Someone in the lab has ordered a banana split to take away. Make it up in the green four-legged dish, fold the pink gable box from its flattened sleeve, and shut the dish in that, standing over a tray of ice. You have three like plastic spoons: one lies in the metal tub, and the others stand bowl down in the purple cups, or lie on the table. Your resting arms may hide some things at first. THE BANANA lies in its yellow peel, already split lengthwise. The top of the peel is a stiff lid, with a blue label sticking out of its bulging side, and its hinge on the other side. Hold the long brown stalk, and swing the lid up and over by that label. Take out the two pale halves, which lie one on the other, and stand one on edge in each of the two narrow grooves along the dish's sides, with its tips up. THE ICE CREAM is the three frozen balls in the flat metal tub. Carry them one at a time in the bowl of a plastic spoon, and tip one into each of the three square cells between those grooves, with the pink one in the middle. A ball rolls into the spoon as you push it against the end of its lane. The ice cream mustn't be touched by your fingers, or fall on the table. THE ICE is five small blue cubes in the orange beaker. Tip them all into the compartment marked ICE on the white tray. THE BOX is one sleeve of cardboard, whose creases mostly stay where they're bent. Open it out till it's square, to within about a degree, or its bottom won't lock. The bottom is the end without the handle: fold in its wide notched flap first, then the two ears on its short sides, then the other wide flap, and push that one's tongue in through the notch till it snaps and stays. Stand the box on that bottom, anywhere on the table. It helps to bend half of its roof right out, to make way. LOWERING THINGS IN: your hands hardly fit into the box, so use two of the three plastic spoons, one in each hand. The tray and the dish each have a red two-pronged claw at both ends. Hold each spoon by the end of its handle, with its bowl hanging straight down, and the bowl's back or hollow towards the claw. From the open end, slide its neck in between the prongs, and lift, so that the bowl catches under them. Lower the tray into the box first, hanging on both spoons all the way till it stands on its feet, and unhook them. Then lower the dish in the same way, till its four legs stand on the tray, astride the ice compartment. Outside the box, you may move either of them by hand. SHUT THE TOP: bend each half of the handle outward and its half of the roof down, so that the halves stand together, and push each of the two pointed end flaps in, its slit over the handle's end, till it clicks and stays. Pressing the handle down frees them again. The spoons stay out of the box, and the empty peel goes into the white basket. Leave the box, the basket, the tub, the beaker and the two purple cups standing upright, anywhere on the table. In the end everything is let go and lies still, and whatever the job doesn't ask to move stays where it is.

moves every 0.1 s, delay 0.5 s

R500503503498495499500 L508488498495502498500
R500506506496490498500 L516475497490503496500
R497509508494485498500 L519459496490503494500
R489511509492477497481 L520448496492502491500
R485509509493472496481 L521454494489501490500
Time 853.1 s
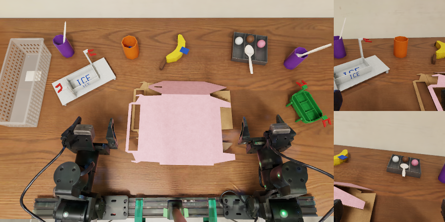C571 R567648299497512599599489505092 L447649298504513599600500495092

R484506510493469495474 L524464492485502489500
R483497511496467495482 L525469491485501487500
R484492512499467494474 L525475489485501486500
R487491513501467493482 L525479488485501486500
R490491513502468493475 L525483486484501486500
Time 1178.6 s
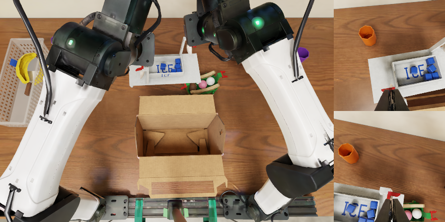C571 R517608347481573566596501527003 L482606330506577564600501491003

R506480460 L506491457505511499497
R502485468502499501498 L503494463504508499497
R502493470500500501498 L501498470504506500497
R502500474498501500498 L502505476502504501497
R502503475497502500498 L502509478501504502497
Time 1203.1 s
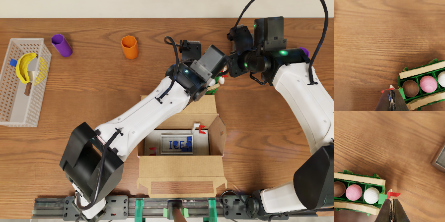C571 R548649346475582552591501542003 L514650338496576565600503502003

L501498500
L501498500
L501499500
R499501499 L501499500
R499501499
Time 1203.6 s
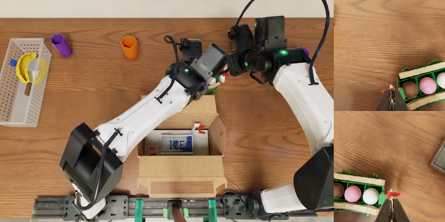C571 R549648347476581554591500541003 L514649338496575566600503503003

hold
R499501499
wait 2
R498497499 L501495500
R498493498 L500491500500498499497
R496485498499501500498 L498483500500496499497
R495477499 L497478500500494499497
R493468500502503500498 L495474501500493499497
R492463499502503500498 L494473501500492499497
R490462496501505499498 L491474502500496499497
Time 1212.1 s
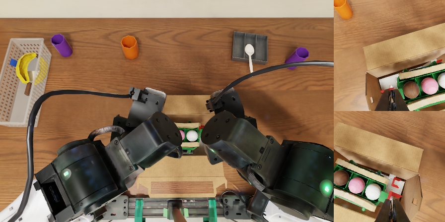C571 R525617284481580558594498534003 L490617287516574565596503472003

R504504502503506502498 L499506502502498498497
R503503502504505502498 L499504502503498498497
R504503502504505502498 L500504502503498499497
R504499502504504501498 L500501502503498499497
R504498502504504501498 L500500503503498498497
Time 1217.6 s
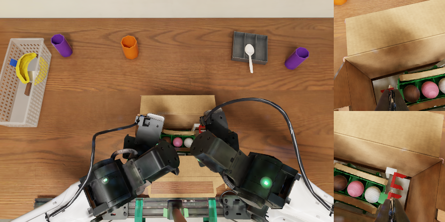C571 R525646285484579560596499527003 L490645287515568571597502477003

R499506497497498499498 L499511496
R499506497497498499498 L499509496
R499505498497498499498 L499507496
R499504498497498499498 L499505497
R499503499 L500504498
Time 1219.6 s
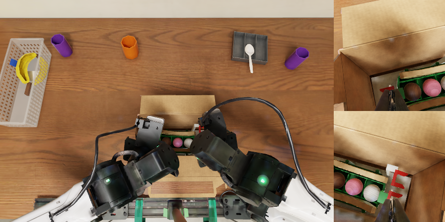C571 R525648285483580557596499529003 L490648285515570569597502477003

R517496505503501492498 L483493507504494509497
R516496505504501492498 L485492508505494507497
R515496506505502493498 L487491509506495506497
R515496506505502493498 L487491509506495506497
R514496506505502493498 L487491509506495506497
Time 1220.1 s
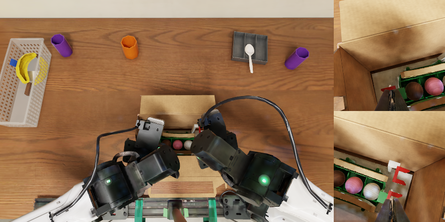C571 R525648283482582554595499532003 L489649284514572568597503476003

R514496506505503493498 L488491509506495506497
R515496506505503494498 L488491509506495506497
R512496506504503495498 L490491509506496504497
R510496506505502496498 L492492508505496503497
R506496507504502497498 L493494507504497503497
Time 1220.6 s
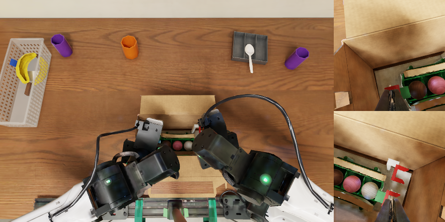C571 R526648283483583553594498534003 L488649284513573568597504477003

R505496506504502498498 L497494505504498501497
R502497504503502499498 L499494504503499500497
R500497502 L500494503
R499498501 L501495502
R498499500 L501496502
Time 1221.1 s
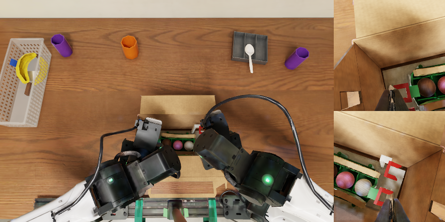C571 R529648283487583553594494533003 L486649285506572569597511480003

R498499500 L501497501
R498499500 L501498501
R498499500 L501498501
R498499500
hold
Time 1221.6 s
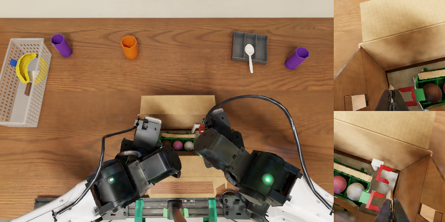C571 R530648284490582556594490531003 L485648285504571571597513481003

hold
hold
hold
hold
hold
hold
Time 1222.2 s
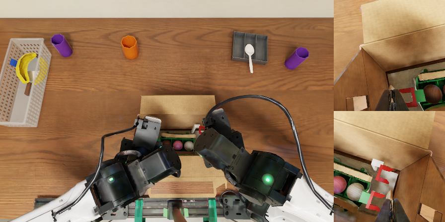C571 R530648284490582556595490531003 L485648286504571571597513481003

R499492500 L500493499
R499484500 L500485499
R500480499 L500480499
R500480499 L499480499
R501477499 L499478499
R500474499 L499476498
R500471499 L500475499
R500472499 L500476499
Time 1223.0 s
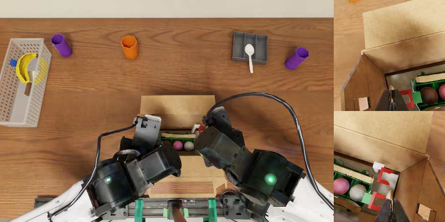C571 R530644285489582557595491531003 L485644286505570571598511482003

R500472499 L500477499498500502497
R500472499 L501477499498500502497
R500472499 L501477499498501502497
R500472499 L501477500498501502497
R499470503499497504498 L502474504497504498497
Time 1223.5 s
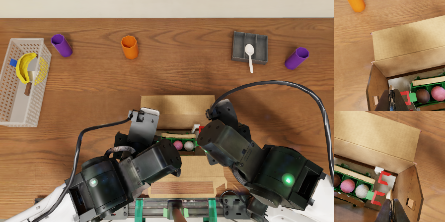C571 R530632285489582557595491531003 L485631286506569572598510482003

R498468507499494508498 L504472509497507494497
R499467510500494507498 L504472513496511495497
R498469510501493505498 L506473514496515497497
R498471513502496502498 L509474516496518500497
R501472514503499500498 L510477517496520502497
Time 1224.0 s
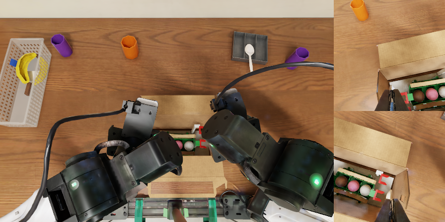C571 R529619285488581557595492531003 L485618287507569572598509482003

R512484519 L499491519495517504497
R524496523499498497498 L487505518494514505497
R529504524497495496498 L481512517493511505497
R522514520493489493498 L483523507489512509497
R515524516488485490498 L485533498486513512497
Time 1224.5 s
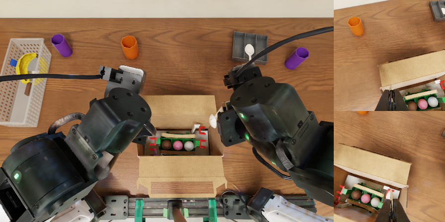C571 R529603291479577561595502531003 L483601295519567572597499475003

R507524509489485491498 L492532494487512511497
R507527506487484490498 L491536492486510511497
R510529503486485490498 L487545489483509514497
R508524503489487492498 L489543491484507512497
R509526503488487491498 L488545491483507513497
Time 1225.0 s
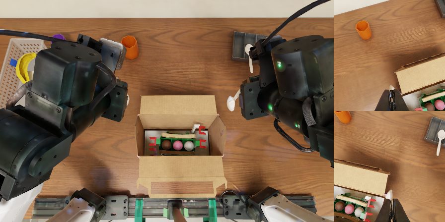C571 R542603303486580558596498526003 L471602302518573566595506468003

R514529500487487490498 L484547489482507514497
R512525500488489492498 L486543489483506512497
R514528499487488491498 L485544489483506513497
R517532496485488490498 L482546488482506515497
R514528495487489491498 L483542488483504514497
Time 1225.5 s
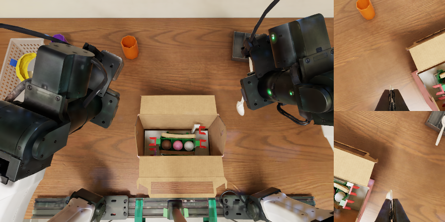C571 R546612306490590543592492538003 L465610300512582556590515460003

R517533493485489490498 L480543488483504515497
R521537491483488488498 L477545486482504516497
R519533491485490490498 L480540487484504514497
R521534489484490489498 L479541486483504515497
R524535486483489488498 L477543485482504516497
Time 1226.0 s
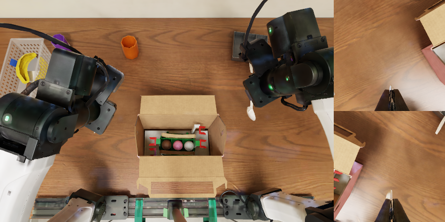C571 R553621308497596529587488548003 L459622296501591541585521452003

R521531487485491489498 L480538486484503514497
R523533485484490489498 L478539486483504515497
R526535482482489488498 L475541485483504516497
R522530484484491489498 L479537486485504514497
R523532482483490489498 L478538486484504514497
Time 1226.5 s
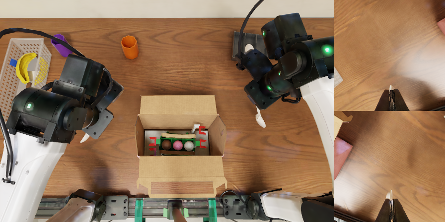C571 R558630306505599516581487557003 L452632294489595530580527446003

R525534479483490488498 L476539485483504516497
R522529481485491490498 L479535486484503514497
R523530480484490489498 L478536485484504515497
R525532478483490488498 L475537484484504516497
R522528479484491490498 L478533483485503514497
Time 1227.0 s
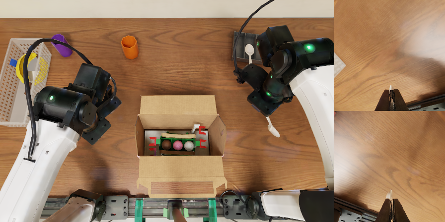C571 R566640303517599501574487566003 L445644290473595516573530438003

R523529477483491489498 L476534482483503515497
R525530474483490488498 L475535483484504516497
R522527475484491490498 L478532482484503514497
R523527473483491489498 L480534482485503512497
R524529471483490488498 L482537484488503511497
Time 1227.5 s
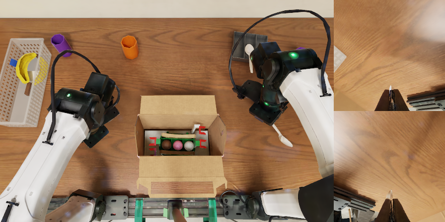C571 R574650297530594487566489574003 L437655287458591504565532431003

R521526472483491490498 L485535482488502509497
R518527475485492491498 L489531481489502507497
R516528480488494493498 L493528485492501505497
R514529479487494493498 L494527485492500504497
R511519481488495495498 L495520483492500503497
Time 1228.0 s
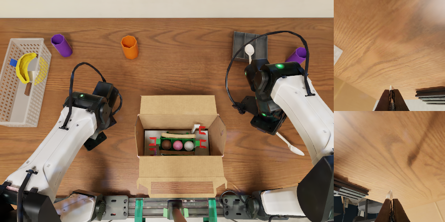C571 R582662290545586477557492582003 L430668286445583495557533425003

R508516484491496497498 L495517483492500503497
R506516487493497498498 L496515484493500503497
R505517486492498499498 L496516484493500502497
R505516485492498499498 L496515484493500502497
R504513486493498499498 L496514484493500502497
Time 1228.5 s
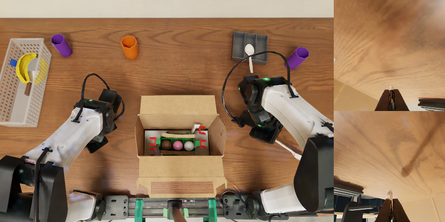C571 R586672286553579471552496585003 L428677285441581492555533423003

R504512485493498499498 L496512483493500502497
R504512486493498499498 L496510483493500502497
R504513486493498499498 L496509483493500502497
R504512486493498499498 L496509483493500502497
R504509485492498499498 L496509484493500502497
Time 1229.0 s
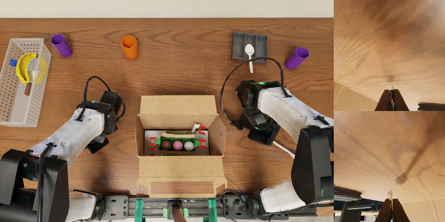C571 R587676286554579472552495586003 L428679285441580493554533423003

R504506485493498499498 L497507488495500502497
R504504486493498499498 L498503493497500501497
R504504486493498499498 L499501496
R504504486493498499498
R504503486493498499498
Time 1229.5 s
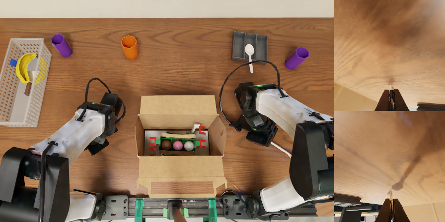C571 R587680286554579471551496586003 L428681283440580490554531422003

R503503489495498500498
R502501493496499500498
R501500496
R501500498
hold
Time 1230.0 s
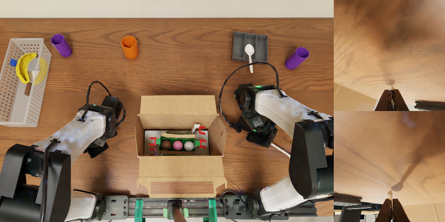C571 R587680285555578470551497586003 L427682281440579488554529421003

hold
hold
hold
R500500500500500500528 L500500500500500500527
R500500500500500500528 L500500500500500500527
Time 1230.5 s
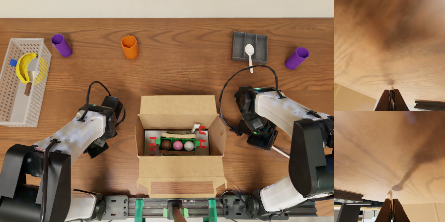C571 R588681283556577468550500587003 L427682281440579488554529421003

R500500500500500500517 L500500500500500500517
hold
hold
hold
hold
hold
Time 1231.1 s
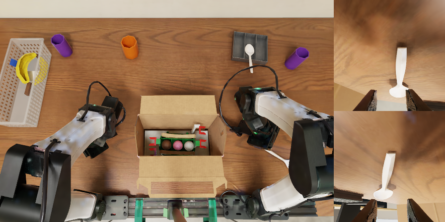C571 R588681283556577468550500587029 L427682281440579488554529421028

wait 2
R498477501501500502500 L501478499
R496455502502500504500 L502455498500501498500
R488457514510499512500 L510448498505504490500
R481470525517499520500 L519452503513507481500
R476485520515499525496 L524464493510509476494
R473492517512498527500 L528472488507510474494
R470494519513497528494 L531477488505511473493
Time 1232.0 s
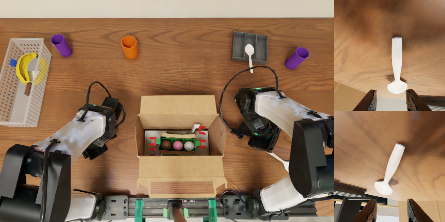C571 R588675279556573461550508586030 L426677276438577481553523419029

R469492521514497529495 L533478488505512472500
R468491522515497530494 L535478490506512471494
R467490522515497530500 L537478490506512470495
R467489523516496530495 L539480491506512470494
R467488522516496530500 L540481491506513470500
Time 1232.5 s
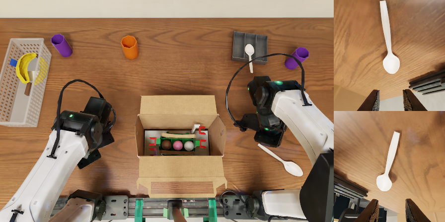C571 R583669284537589474548506588025 L432663272456590495551520416021

R466487522516496530494 L540482492507513470495
R466487520515496530495 L541482493507513470500
R465487519515496530495 L542484494507514470500
R465487518515496531500 L542485494507514470500
R465487516515496531500 L542488494507514470491
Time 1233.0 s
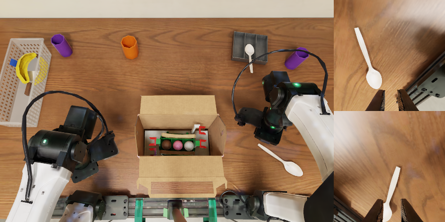C571 R575669288506599486544510589016 L442658265485599502544508411012

R465486515514496531500 L542491492506514470491
R465485515515496531500 L542497490505514470500
R465484515515496531500 L541499491504514469500
R466483514514496531491 L540500493505514469500
R466483515514496531491 L539499497507514469500
